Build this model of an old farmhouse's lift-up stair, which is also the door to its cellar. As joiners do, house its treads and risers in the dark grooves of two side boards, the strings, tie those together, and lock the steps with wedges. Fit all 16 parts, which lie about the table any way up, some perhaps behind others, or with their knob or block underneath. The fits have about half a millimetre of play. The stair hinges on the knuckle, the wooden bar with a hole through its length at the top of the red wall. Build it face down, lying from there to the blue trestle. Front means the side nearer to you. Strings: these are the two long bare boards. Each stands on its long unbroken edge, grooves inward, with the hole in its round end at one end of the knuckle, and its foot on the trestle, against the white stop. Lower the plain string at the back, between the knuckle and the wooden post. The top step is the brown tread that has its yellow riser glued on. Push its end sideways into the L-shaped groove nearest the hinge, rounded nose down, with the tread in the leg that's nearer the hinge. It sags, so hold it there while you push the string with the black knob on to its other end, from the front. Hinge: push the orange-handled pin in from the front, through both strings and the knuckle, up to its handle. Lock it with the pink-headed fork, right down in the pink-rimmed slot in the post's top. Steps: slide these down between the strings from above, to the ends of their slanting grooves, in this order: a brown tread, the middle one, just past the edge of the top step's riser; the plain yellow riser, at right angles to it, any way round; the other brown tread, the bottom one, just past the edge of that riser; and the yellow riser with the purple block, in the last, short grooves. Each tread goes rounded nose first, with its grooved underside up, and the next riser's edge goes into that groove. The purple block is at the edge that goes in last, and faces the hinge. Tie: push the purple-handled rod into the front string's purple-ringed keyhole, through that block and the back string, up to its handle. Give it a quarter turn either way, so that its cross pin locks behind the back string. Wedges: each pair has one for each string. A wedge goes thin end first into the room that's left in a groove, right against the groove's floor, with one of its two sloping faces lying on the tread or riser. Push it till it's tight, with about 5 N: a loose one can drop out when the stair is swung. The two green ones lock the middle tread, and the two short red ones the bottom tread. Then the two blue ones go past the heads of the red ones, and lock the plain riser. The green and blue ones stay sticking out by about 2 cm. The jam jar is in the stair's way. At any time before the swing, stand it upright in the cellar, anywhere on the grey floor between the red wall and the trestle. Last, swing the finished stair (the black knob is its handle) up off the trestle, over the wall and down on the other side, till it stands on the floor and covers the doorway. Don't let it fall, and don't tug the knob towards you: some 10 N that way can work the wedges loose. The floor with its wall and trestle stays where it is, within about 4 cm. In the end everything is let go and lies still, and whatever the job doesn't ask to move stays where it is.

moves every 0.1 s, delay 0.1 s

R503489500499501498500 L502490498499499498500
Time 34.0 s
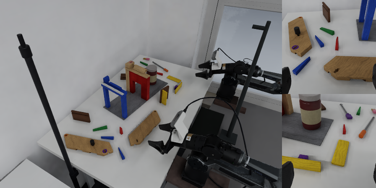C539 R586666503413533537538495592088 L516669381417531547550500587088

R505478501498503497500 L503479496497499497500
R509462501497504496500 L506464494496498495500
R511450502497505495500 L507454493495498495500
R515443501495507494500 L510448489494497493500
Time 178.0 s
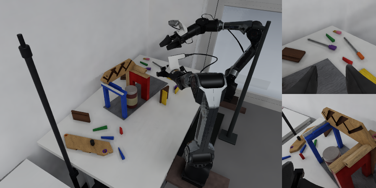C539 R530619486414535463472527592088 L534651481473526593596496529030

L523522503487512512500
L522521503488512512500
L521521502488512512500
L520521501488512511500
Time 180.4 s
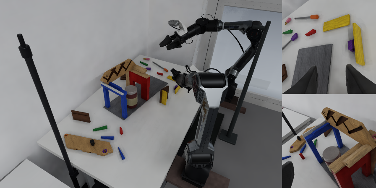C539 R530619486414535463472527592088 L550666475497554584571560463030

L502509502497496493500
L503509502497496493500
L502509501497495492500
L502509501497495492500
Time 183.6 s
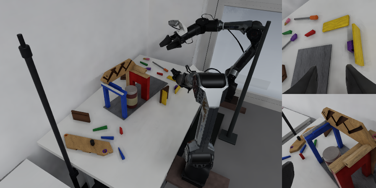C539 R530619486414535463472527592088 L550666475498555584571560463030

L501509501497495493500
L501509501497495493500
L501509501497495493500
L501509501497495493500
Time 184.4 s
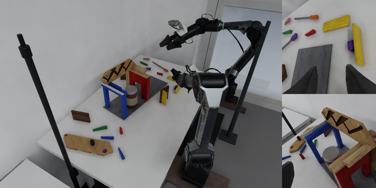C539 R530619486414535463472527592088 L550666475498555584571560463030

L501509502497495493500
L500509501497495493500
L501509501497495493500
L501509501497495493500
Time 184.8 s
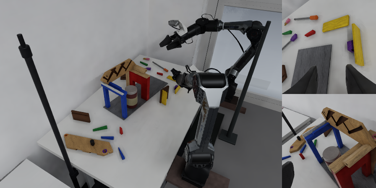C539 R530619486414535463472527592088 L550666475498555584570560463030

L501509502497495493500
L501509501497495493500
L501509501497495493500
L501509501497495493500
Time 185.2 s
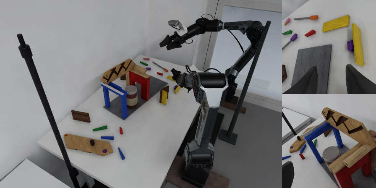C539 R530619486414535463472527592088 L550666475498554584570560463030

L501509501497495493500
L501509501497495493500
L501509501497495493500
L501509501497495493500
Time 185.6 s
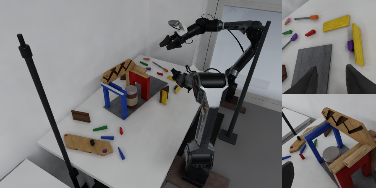C539 R530619486414535463472527592088 L550666475498554584571560463030

L501509501497495493500
L502509501497495493500
L502509501497496493500
L502509502497496493500
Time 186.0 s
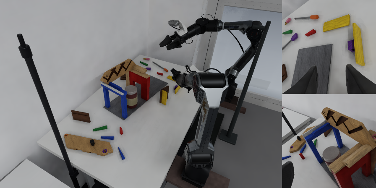C539 R530619486414535463472527592088 L550666475497554584571560463030

L502509501497496493500
L501509501497495493500
L501509501497495492500
L501509501497495492500
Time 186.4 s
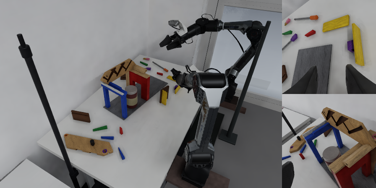C539 R530619486414535463472527592088 L550666475498555584570561463030

L504514498494499498500
L506518496491504504500
L507522493489507509500
L507523492488508511500
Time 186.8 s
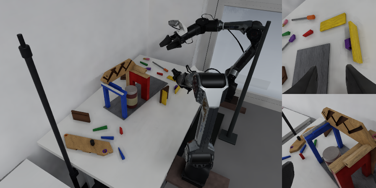C539 R530619486414535463472527592088 L551668474498558582562564456030

L505523491488509512500
L505523490487509512500
L504523489487510512500
L504523489487509511500
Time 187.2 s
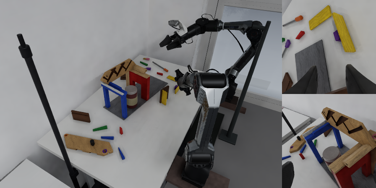C539 R530619486414535463472527592088 L551670472498563577543570444030

L504523488487509511500
L504523488487508510500
L502522487487509511500
L501522487487509512500
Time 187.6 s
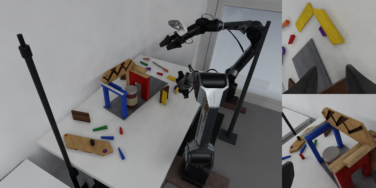C539 R530619486414535463472527592088 L550673469497570572521571432030

L500521487486509513500
L499521486486508513500
L498521486486508514500
L496521485486508514500
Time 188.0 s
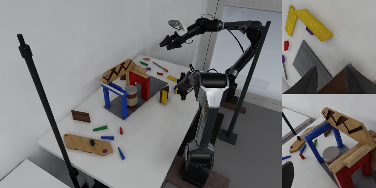C539 R530619486414535463472527592088 L549675466492575566493565425030

L495520485486508514500
L493520484485508514500
L492520483485507515500
L491519483485507515500
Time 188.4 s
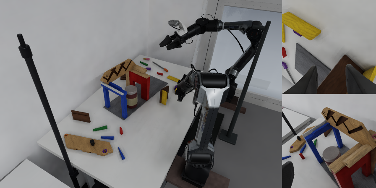C539 R530619486414535463472527592088 L547675465487578561470555422030

L490518483485506516500
L488518482485506516500
L487516482484506517500
L485516482484506517500
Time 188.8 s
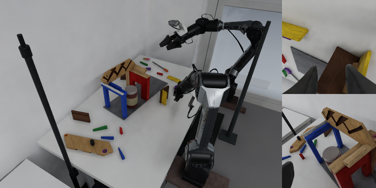C539 R530619486414535463472527592088 L544675463480579558451543424030

L484514481484505518500
L483514482484504517500
L486514483486501512500
L486513484487499511500
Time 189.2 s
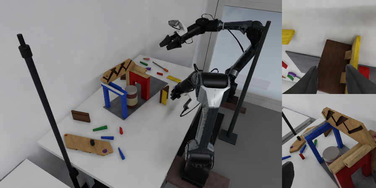C539 R530619486414535463472527592088 L541674462472579554433524430030

L487513484488499511500
L486512483487499512500
L488513484489497509500
L486513483488496509500
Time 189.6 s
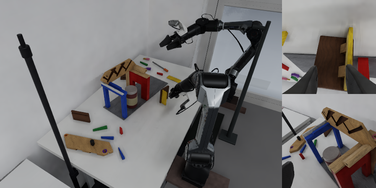C539 R530619486414535463472527592088 L540673462467578553426514434030

L486512483488497510500
L485512483488496510500
L487513484489495507500
L489513485491493504500
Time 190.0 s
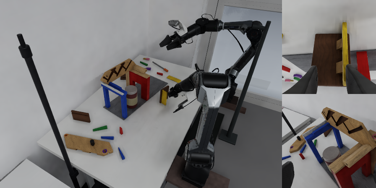C539 R530619486414535463472527592088 L539672462464577553422507437030

L490514485491492503500
L490514485492491502500
L491514485492491502500
L490514485492491502500
L490514485492491502500
L491514485492491502500
L490514485492491502500
L490514485492491502500
L491514485492491502500
L491514485492491502500
L491514485492491502500
L491514485492491502500
L491514485492491502500
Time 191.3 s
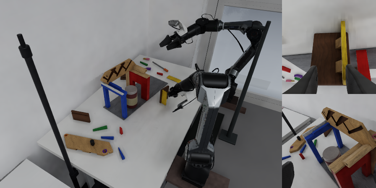C539 R530619486414535463472527592088 L539672461464577552422506438030

L491512486493492502500
L492509488494493501500
L494505492496495501500
L495504493497496501500
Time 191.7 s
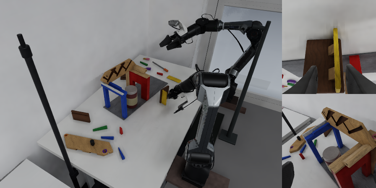C539 R530619486414535463472527592088 L538675459461579548425503434030

L495504494497497501500
L495504494497497501500
L495504493497497502500
L495504493497497502500
L495504494497497501500
L494503493497497502500
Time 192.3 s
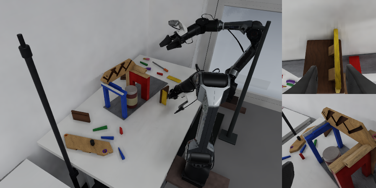C539 R530619486414535463472527592088 L538675459462579548425504434030

L494503493497497502500
L494503494497497502500
L494503494497497502500
L494503494497497502500
L494504494497497502500
L494503494497497502500
L495503495497498501500
L496502496
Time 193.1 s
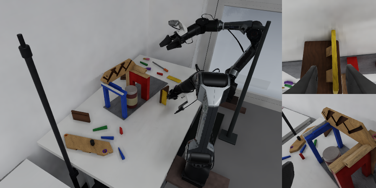C539 R530619486414535463472527592088 L537675459461579546426502433030

L496502496
L496502495
L496502495498499501500
L496502495
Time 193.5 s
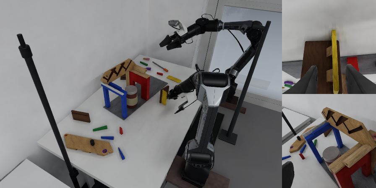C539 R530619486414535463472527592088 L537675459461580546426503433030

L496502495498498501500
L496502495498498501500
L496502495498499501500
L496502495
L496502495498498501500
L496502495498498501500
L496502495498499501500
L496502495498499501500
L496502495498498501500
L496502495498499502500
L496502495
L496502495498498501500
L496502495
L496502495
L496502495498498501500
L496502495498498501500
L496502496
L498502497
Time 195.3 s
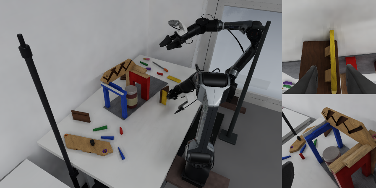C539 R530619486414535463472527592088 L537675458460580545427501432030

L498502498
L499502498
L499502498
L495510503
L491518508
L491515508
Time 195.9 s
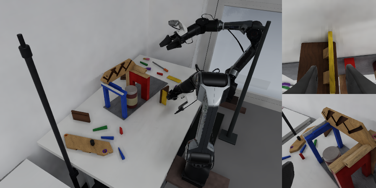C539 R530619486414535463472527592088 L536677458459580544427500432030

L491514511501501501500
L491512512
L491512512
L493508509
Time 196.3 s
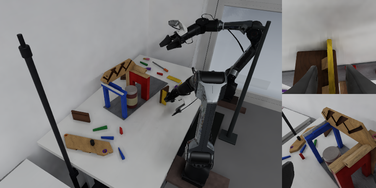C539 R530619486414535463472527592088 L534682461459580543427499432030

L494505508
L494504507
L494505507
L494505507
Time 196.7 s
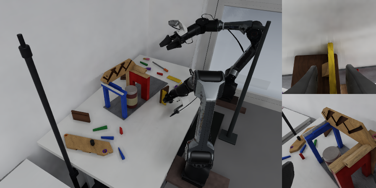C539 R530619486414535463472527592088 L532686463459580544426499432030

L494504507
L494504507
L495502506
L496500504
